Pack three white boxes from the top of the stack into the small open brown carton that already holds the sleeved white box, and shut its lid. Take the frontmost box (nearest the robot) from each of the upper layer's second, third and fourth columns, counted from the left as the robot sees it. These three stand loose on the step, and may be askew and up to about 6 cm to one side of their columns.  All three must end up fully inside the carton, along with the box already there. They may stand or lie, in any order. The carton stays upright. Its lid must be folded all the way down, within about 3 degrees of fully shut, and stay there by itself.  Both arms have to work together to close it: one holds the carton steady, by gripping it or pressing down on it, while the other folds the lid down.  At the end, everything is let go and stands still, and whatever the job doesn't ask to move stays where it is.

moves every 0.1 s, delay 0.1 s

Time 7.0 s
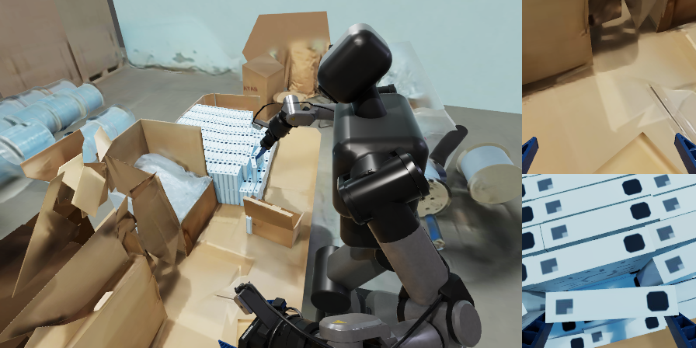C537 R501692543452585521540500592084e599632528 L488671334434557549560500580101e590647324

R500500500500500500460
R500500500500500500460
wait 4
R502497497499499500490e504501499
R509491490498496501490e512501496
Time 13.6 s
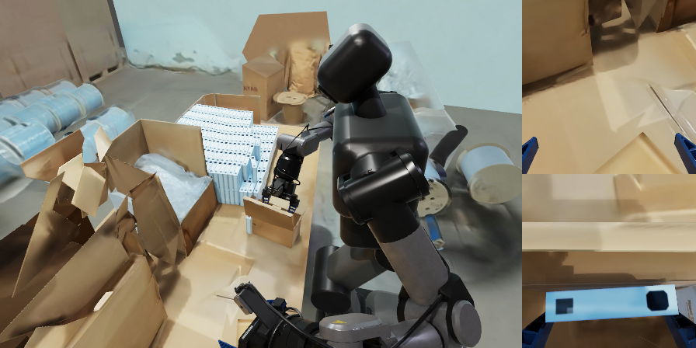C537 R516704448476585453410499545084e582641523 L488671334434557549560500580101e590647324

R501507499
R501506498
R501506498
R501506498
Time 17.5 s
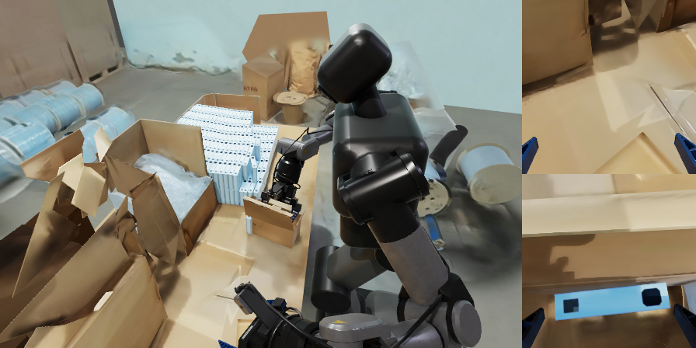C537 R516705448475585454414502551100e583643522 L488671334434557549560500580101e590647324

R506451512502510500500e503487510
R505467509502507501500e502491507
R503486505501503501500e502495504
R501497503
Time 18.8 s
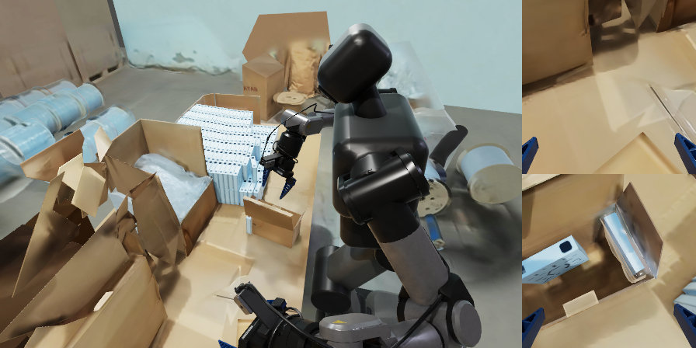C537 R512690476466589471442504581100e591632529 L488671334434557549560500580101e590647324

R491486602504531498500e524469511
R495481591504526500500e519471509
R497480571503520501500e514476506
R500486543502513501500e508485504
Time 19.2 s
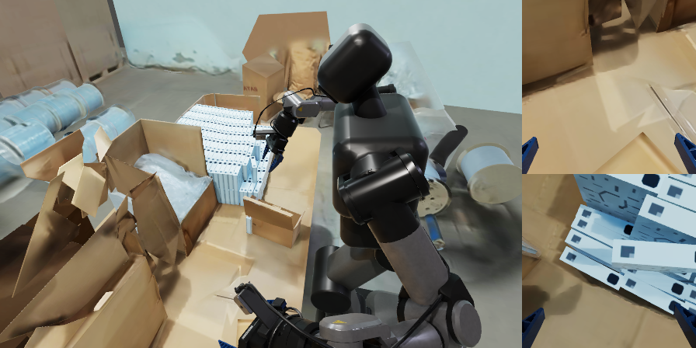C537 R508685511460591488475501597100e599622533 L488671334434557549560500580101e590647324

R500494518501506500500e504494501
R501499505
R500500502
hold
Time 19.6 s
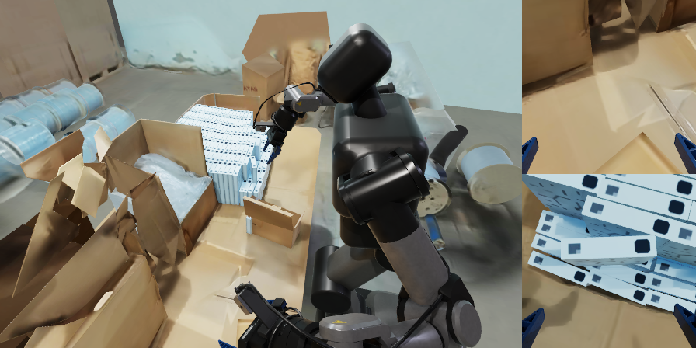C537 R508682521458591494486500599100e600619534 L488671334434557549560500580101e590647324

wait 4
R495503499
R490506498
R487506498
R487506498
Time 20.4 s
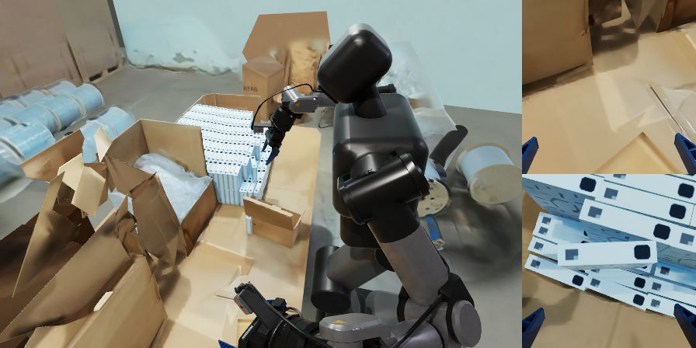C537 R506683521459591495486500599100e598619534 L488671334434557549560500580101e590647324

R487505498e489499502
R491504498e493497502
R493503500
R493505499
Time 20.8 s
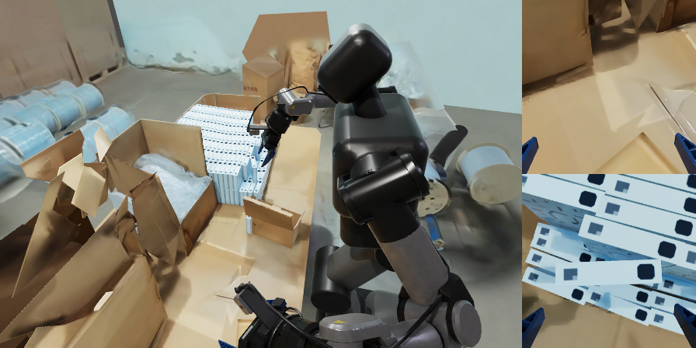C537 R502685520459591495486500599100e594620535 L488671334434557549560500580101e590647324

R491505499
R492505498
R493504499
R494503498
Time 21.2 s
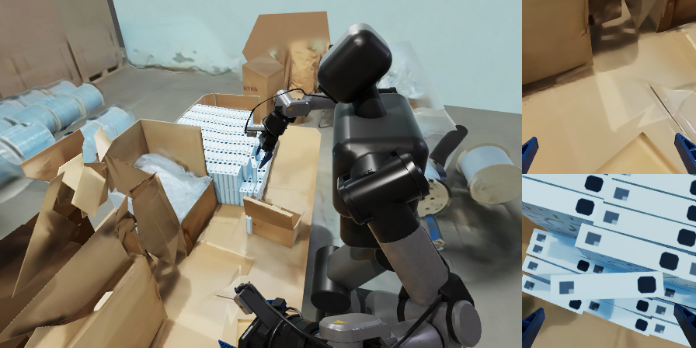C537 R499687520459591495487500599100e591621534 L488671334434557549560500580101e590647324

R494503498
R495503499
R496504499e498499501
R497504499
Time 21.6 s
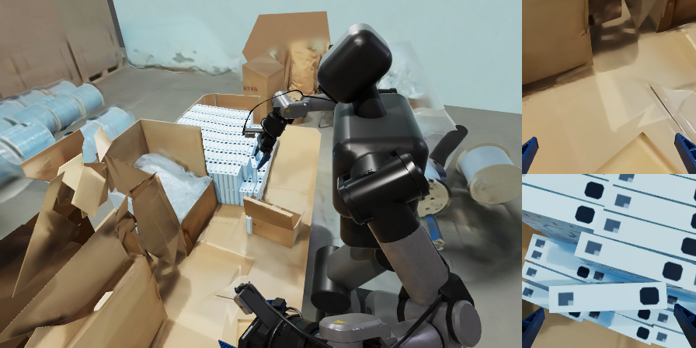C537 R497688520459591495487500599100e589622534 L488671334434557549560500580101e590647324

R497503500
R497502500
R496502499
R496503499
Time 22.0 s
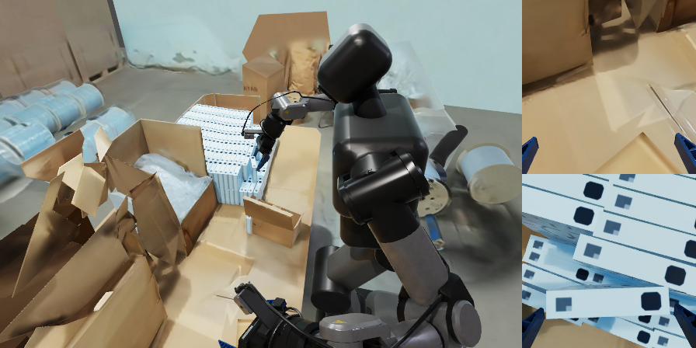C537 R496690520459591495487500599100e588622534 L488671334434557549560500580101e590647324

R496503499
R497503499
R496503499
R496503499
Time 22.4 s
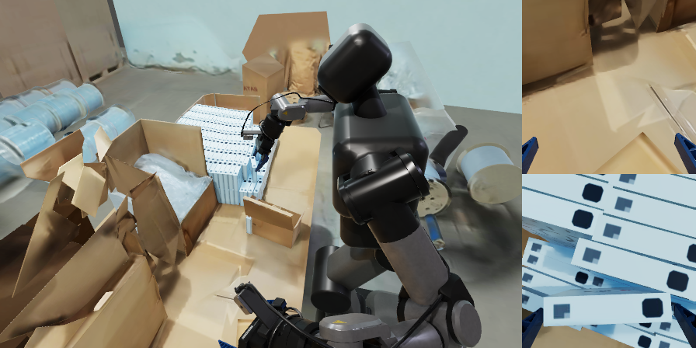C537 R495691520459591495487500599100e587623534 L488671334434557549560500580101e590647324

R496503498
R497502498
R498501499
hold
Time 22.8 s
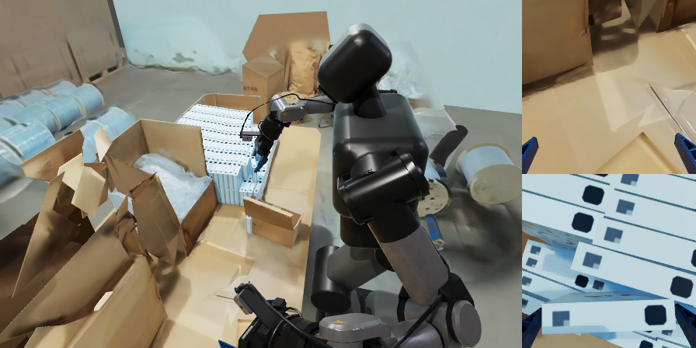C537 R495692520459591495487500599100e587624534 L488671334434557549560500580101e590647324

hold
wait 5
R500500500500500501460
R500500500500500501460
R501500499500500500460
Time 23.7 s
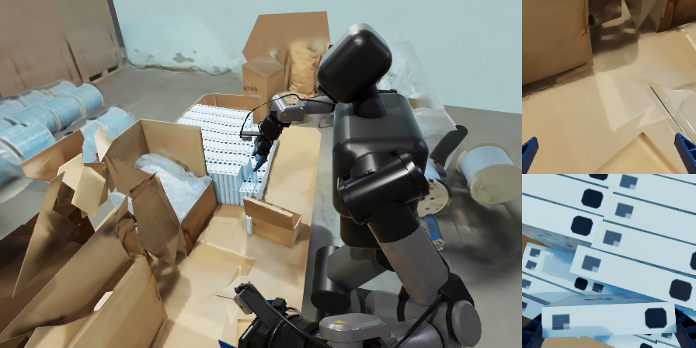C537 R494692520458591495487500599088e587624533 L488671334434557549560500580101e590647324

R501500499500500499460
R501500499500500499460
R500500499499500500460
hold
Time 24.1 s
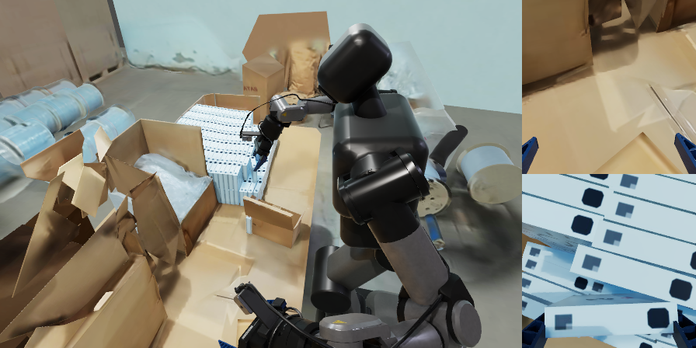C537 R494692520458591495487499599084e587624533 L488671334434557549560500580101e590647324

hold
hold
hold
R503496492500496500490e502498501
R510485474500487500490e506492503
